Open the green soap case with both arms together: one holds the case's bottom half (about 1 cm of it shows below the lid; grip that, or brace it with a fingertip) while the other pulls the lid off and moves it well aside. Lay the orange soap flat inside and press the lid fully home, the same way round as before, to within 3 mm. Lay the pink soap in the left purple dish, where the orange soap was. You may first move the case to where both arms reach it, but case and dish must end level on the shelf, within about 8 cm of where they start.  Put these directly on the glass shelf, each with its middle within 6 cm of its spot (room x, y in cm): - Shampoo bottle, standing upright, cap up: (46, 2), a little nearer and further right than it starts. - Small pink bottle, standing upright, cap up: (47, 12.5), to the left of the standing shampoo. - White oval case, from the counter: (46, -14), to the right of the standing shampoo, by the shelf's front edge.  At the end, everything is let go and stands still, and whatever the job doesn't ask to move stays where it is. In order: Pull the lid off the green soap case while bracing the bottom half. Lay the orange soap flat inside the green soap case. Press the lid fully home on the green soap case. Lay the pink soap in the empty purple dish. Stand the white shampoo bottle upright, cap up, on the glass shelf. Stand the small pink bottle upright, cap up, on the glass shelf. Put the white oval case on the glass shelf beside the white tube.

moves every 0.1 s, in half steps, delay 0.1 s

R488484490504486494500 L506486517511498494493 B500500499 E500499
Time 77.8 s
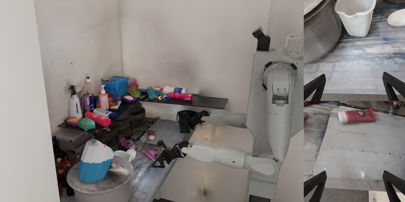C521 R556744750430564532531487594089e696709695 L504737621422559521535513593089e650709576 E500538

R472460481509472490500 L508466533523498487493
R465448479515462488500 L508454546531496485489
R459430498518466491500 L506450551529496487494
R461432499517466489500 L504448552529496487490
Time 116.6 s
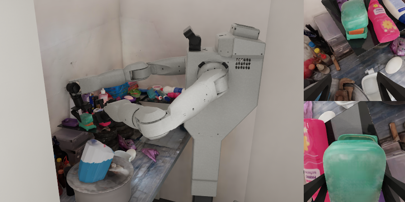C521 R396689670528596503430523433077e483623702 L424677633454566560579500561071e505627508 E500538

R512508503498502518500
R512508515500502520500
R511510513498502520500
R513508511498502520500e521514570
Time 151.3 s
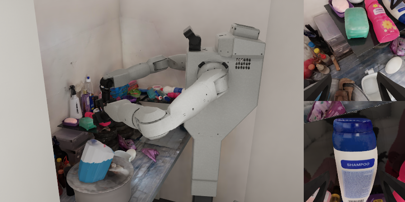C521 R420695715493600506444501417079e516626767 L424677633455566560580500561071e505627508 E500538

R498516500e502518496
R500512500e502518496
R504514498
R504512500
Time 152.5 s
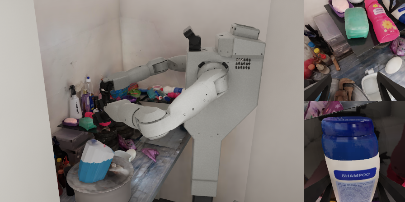C521 R419700715492599506444501417063e516629766 L424677633455566560580500561071e505627508 E500538

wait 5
R506470495
R511444493
R515436488492506501490
R505430491486512503490
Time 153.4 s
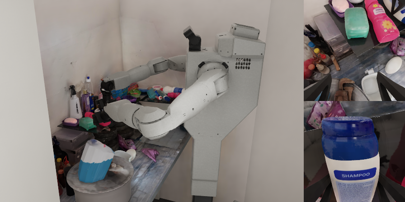C521 R422697713494600506445502417063e516628767 L424677633455566560580500561071e505627508 E500538

R504442498478520502490
R510460499474526501490
R514472497470528501490
R514472495470526501490
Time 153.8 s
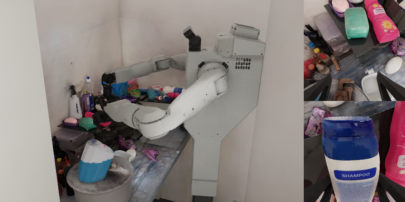C521 R423687711492599491434488426063e520626771 L424677633455566560580500561071e505627508 E500538

R515476494470526499490
R514476495470526499490
R512472495468526499490
R512474497468526499490
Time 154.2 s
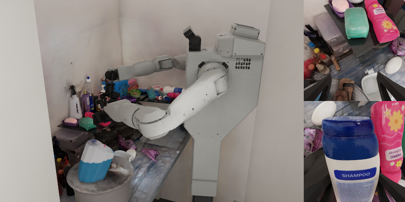C521 R426683708490595472422475443063e526627775 L424677633455566560580500561071e505627508 E500538

R512474499470526499490
R510472499470526501490
R508476501470526501490
R508478503468528499490
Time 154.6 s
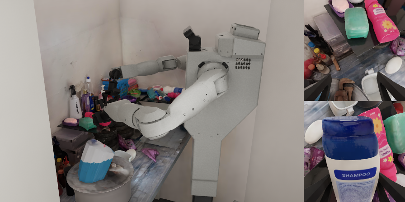C521 R428679707484587454414465464063e534629780 L424677633455566560580500561071e505627508 E500538

R509482507470528499490
R507482507470526499490
R507486509470526499490e544516515
R503484510468526499490e544516515
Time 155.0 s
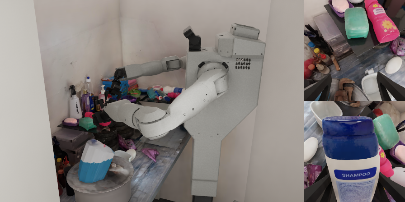C521 R429676707475576440409460488063e542630784 L424677633455566560580500561071e505627508 E500538

R503486512468526499490
R508498515470526497490
R502490518470526499490
R500488520470526499490
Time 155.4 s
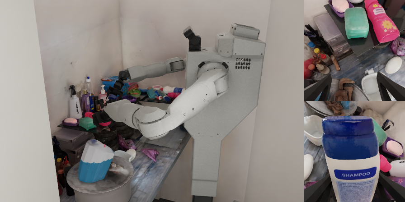C521 R429675708464562431409462513063e550633786 L424677633455566560580500561071e505627508 E500538

R498488522470526499490
R498490522470526499490
R498494522470524499490
R498492522470524499490
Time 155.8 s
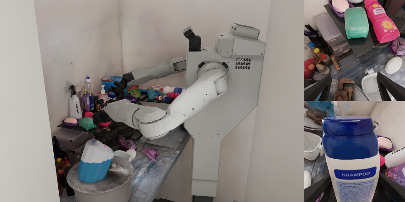C521 R429673712451548427413468537063e557634788 L424677633455566560580500561071e505627508 E500538

R498492522468526501490
R498490522468526501490
R498492522470524499490
R498492522470524499490
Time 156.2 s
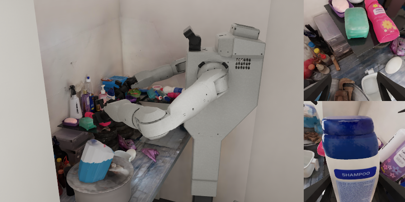C521 R428673716438532428421478558063e563635790 L424677633455566560580500561071e505627508 E500538

R496488519472524501490
R498488516474520501490e522512500
R499490514480516502490e518510500
R497488514478516502490
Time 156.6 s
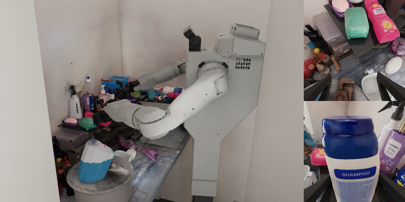C521 R427672720428520434431490572063e567636790 L424677633455566560580500561071e505627508 E500538

R503502512478516498490
R499494512480516500490
R499490508488510501490
R498484504
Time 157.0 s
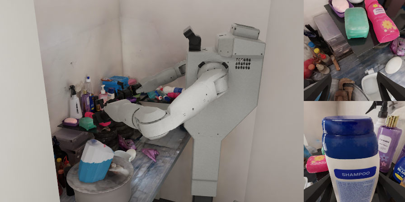C521 R427674722421513440439501580063e569638790 L424677633455566560580500561071e505627508 E500538

R498482502
R496482502
R496484502
R496484502
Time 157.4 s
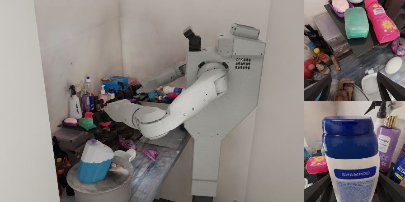C521 R427673722421512440440501580063e569638790 L424677633455566560580500561071e505627508 E500538

R496484502
R496484502
R496486502
R496484502
R498488502
R500492500
R500494500
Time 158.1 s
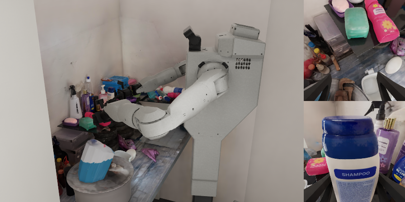C521 R427672722420511440440501580063e569638790 L424677633455566560580500561071e505627508 E500538

R500494500
R500494500
R500496500
R498496500
R498496500
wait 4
R500510500
R500518502
R502526500
R504524496
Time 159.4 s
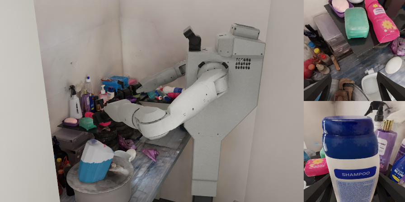C521 R426672723420510441441501581063e569638790 L424677633455566560580500561071e505627508 E500538

R505524493
R504522496
R504524498
R504518498
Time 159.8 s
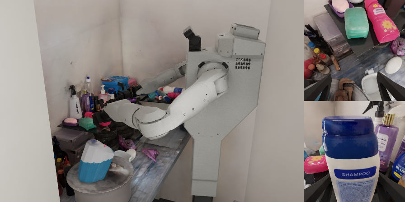C521 R427675723420510441441501581063e569639790 L424677633455566560580500561071e505627508 E500538

R506518495
R504520496
R504516496502498500522
R506514495502498498522
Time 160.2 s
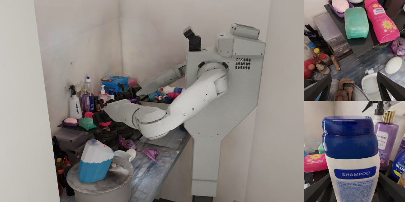C521 R426677723420510441441501581063e569640789 L424677633455566560580500561071e505627508 E500538

R506508495502498498521
R506510497
R506510495
R506512495
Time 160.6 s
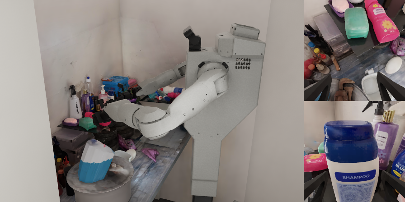C521 R426677723420510441441501581083e569640789 L424677633455566560580500561071e505627508 E500538

R506512495
R506510495
R506510497
R506510497
R506510497
R506510495
R506510495
R506510495
R504508498
R502504498
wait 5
R526498517
R550494535
R546492539
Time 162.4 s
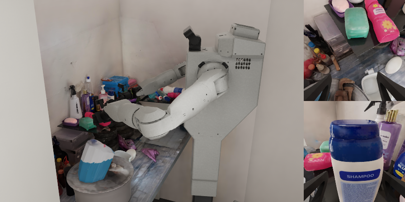C521 R429677723421510440439500580083e570639790 L424677633454566560580500561071e505627508 E500538

R552504539505504493500
R565506521507504489500
R563506506507502489500
R563514508510504485500
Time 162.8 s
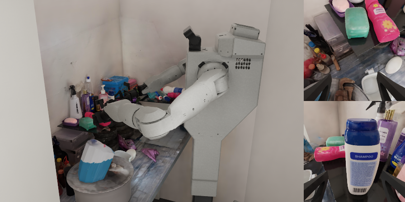C521 R439677727421514440440500580083e578630794 L424677633454566560579500561071e505627508 E500538

R563514504514506482500
R575516490516502478500
R550512499511502487500
R548514499511502487505 L497496514498496498500
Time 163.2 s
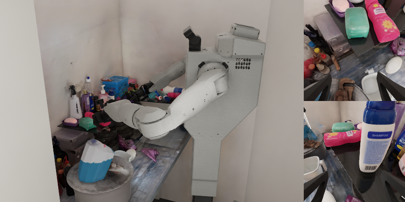C521 R452680726423529444441500581083e585621796 L424677633454566560579500561071e504627508 E500538

R554520494514502482505 L495496533493494495500
R565524483514498480500 L498496542495496494500
R557532486518496482500 L497492553495498494500
R551542487522494480500 L495492553493496495500
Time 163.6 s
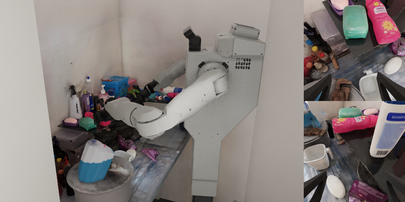C521 R462685724427543447441500581088e589616797 L424678638455570556577499563071e501628513 E500538

R533530487515494486500 L492492537496496496500
R518536480513490489500 L495488545498498496500
R512552477519482486500 L495492547493494495500
R504566465520476484500 L491492553491492495500
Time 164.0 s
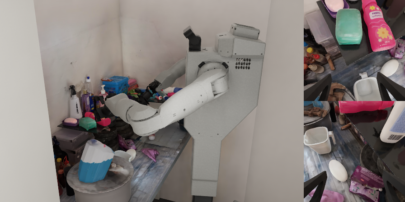C521 R468693722436557449436496576088e589616797 L423677646456573552575499566071e494629520 E500538

R492564463519476486500 L492488561495496494500e454478557
R487542475511484493500 L499490548497498494500e464470540
R485540473509482493500 L492482541496496496500
R487552475515478490500 L486480544494494499500
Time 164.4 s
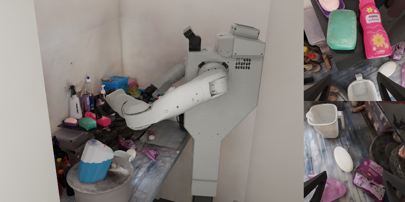C521 R469706715450569447424495565088e583627795 L423677655458578547573498569071e487627530 E500538

R484544486513486493500e470552483 L489492533496496496500
R487542467511482493500e466560479 L496492541496498496500
R491552467515476490500 L497494547495496494500e471478551
R500558480513484489500 L496492539496496496500e474474543
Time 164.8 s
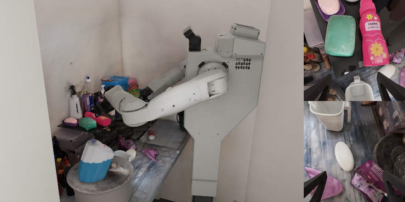C521 R467714712461577449415492552088e576636792 L421677661458580542569498572071e483627537 E500538

R491546467509484491500 L493484545496496498500
R487550467515478488500 L489486545496494496500
R476536484514484495500 L492494535496496496500
R481536468512482495500 L492498537496498496500e480480544
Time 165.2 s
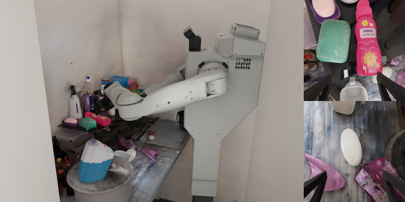C521 R467727708475585454408495540088e568645787 L420677668459583538567498575071e479624546 E500538

R488548465515476490500 L492502543495496494500e477478553
R488544479513484493500 L485496534496496498500
R479536468510486495500 L488500537496498498500
R483542470511484493500 L490510535496496496500
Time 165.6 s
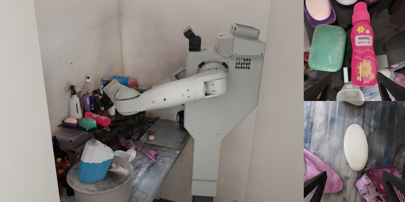C521 R467737702487590459404498527088e559652781 L419678675461585535565499576071e475622554 E500538

R484546484513486493500 L485510530496494496500
R487536473506492497500 L493508525
R488530479 L496506522498500498500
R491530489502500500500 L496506517
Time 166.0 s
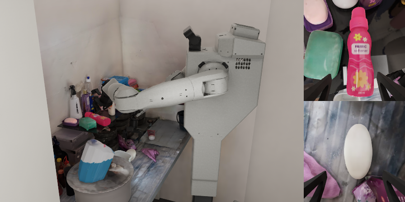C521 R465745698494593464402501519088e552656776 L416679680462587532563499578071e474622561 E500538

R495526492 L495506513498498498500
R495520494504500500500e499518486 L497506508
R495516494 L497506506
R499514488 L499506506
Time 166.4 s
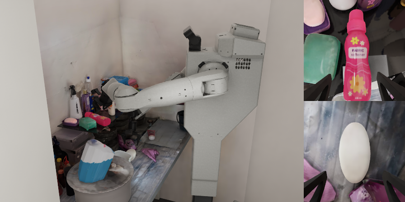C521 R463749698493594467402499519088e550659774 L415680682462587531562499578071e473623564 E500538

R503516492 L499506506498498498500
R502516496 L499506506e497492512
R500514496502500500500 L499504508
R500510496 L500500504
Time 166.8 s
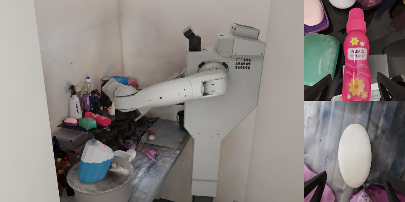C521 R463752696494594467402500519088e550661772 L415682683463588530562500579071e473623566 E500538

R500504496 L498492504
L496490502
R496498502 L498492502
R496498502 L498494502
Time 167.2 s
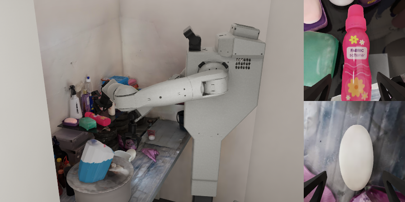C521 R463753695494594467402500518088e549662771 L415683683463588529562500579071e473623566 E500538

R496498502 L498494502
R496498502 L498492502
L498494502
L498494502
L498494502
L500494502
L500494502
L500496502
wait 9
L484514516493502491500
L469532533486504483500
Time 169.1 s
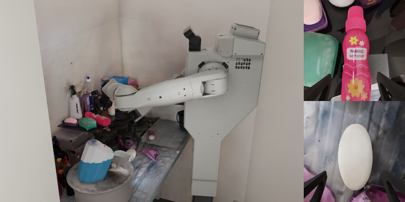C521 R463753696494594467402500519088e549662771 L415683684464589529562499578071e472623568 E500538

R497524492 L469538535489502491500
R497546486 L489534531
R498550482498500500500 L502530518
R508546477 L496530500
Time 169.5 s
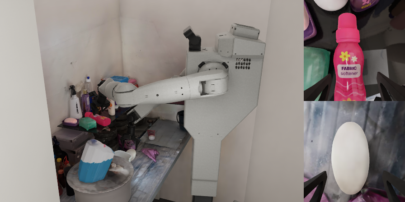C521 R461758695493594468402499520088e548664769 L411687692470592527564499577071e471623579 E500538

R504536483 L489526493
R501528490 L492518499
R501522490 L496514500
R503518492 L498512498
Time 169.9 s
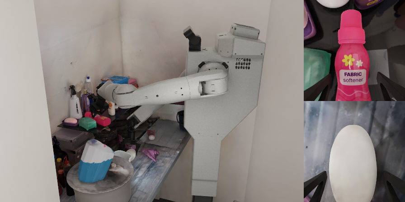C521 R461765693493594467402500520088e547668766 L409691690469592525563500578071e472625580 E500538

R503514494 L500514502
R503512494 L498518502
R501512494 L496522500e505520508
R503512494 L496522500e505520508
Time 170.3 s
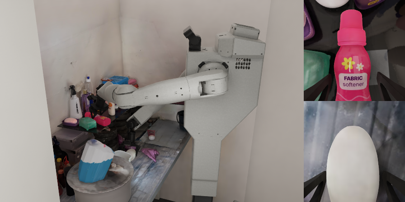C521 R461767692493594467402500520088e547669764 L408693691469592525563500578071e472626581 E500538

R505508493 L500520500
R504504498500500498488 L502510498500502498487
R502502500500500498488 L500504496500502498487
R502500500500500500460 L497502494498500500460
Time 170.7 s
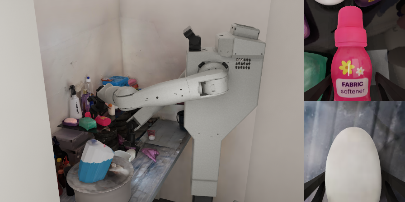C521 R461769691493594467402500520079e546670763 L408696691470592526563499578063e472629582 E500538

R504498498500500500460 L500500496498500500460
R504498498500500500460 L500502496500500500460
R502500500500500500460 L500502496500500500460
R504500500500498500460 L500502496498500500460
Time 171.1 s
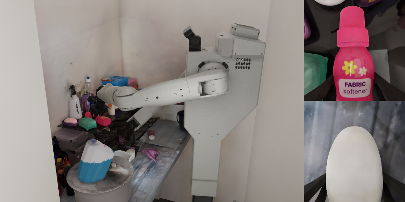C521 R461769691493594467402500520075e546670763 L408696691470592526563499577057e472628582 E500538

L500502496
L500502496
L500502496
L500502496
L500502496
L500502496
hold
R510466503 L502478502
R521434506 L505454508
R520408514 L503440510502500502490
R513404527 L502428516507500507490
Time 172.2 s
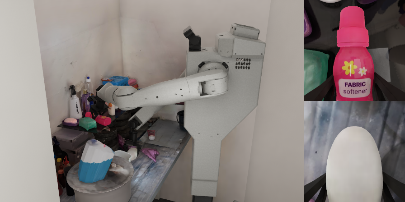C521 R467764689495594467401501517075e548667766 L409694691471593524563500577057e472628581 E500538

R499404534500506502490 L499436512512498515490
R496410535498506502490 L498450504514498517490
R498422534 L495466494514498517490
R500424538500504500490 L497470492514498519490
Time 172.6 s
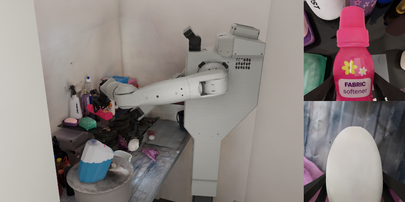C521 R469748695494594467402501519075e553659775 L411684694463588531564500577057e472625578 E500538

R498422540500506500490 L498468496516498520490
R494418541498506502490 L504470502518500520490
R491442531 L502478502513500513490
R497444532500504502490 L502478498512500515490
